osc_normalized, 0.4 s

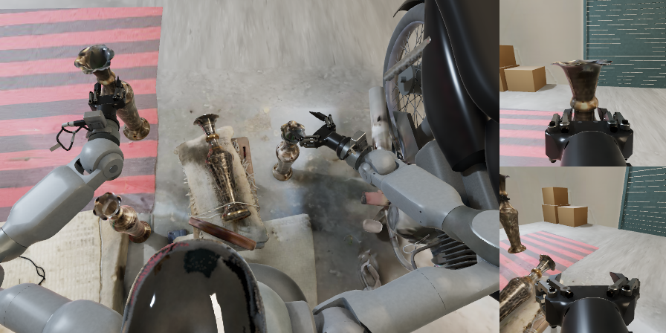R 611 -238 522, 71 62 -33, 66 -75 1, 96. L 689 336 649, 97 15 -21, 15 -99 1, 50. Camera 43 -43 1472, 40 -3 -92, -3 -100 1

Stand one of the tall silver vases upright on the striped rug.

[-0.031, -0.108, -0.349, 0.014, -0.001, -0.020, -1.00, -0.072, 0.277, -0.215, 0.003, -0.004, 0.084, 0.83]
